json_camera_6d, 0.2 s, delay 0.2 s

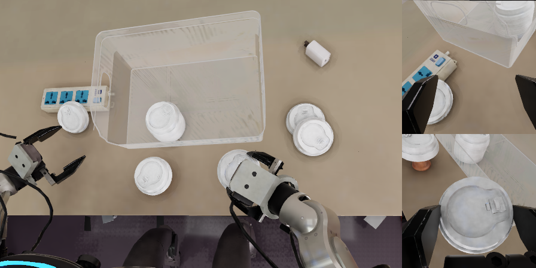R 73 71 589, -50 -29 81, 51 -86 0, 69. L -284 22 701, 70 -55 45, 64 76 -8, 81. Camera 705, -22 -26 -94
{"right": {"position": [0.073, 0.071, 0.589], "rotation": [-0.699, -0.417, -0.582, 0.509, -0.861, 0.004], "gripper": 0.069}, "left": {"position": [-0.284, 0.022, 0.701], "rotation": [0.297, -0.348, -0.889, 0.644, 0.760, -0.083], "gripper": 0.081}}

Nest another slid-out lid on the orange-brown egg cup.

{"right": {"position": [-0.046, 0.088, 0.617], "rotation": [-0.805, -0.330, -0.492, 0.273, -0.944, 0.186], "gripper": 0.065}, "left": {"position": [-0.335, -0.018, 0.768], "rotation": [0.169, -0.344, -0.924, 0.843, 0.535, -0.045], "gripper": 0.082}}
